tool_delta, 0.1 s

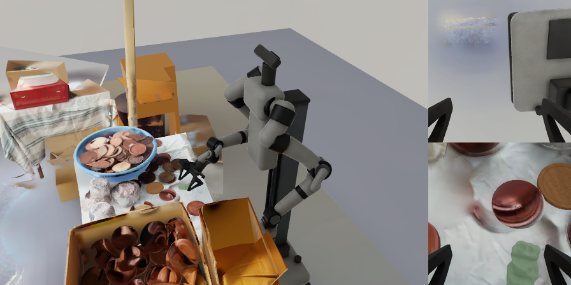R -141 1194 1392, -61 70 -37, -52 -1 85, 89. L 232 1423 1148, -9 100 -2, -24 0 97, 89. Base. Camera 1256, 0 56 83, 100 0 0

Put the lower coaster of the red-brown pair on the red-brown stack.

R499509505496499506501 L500500500500500500500 B500500500
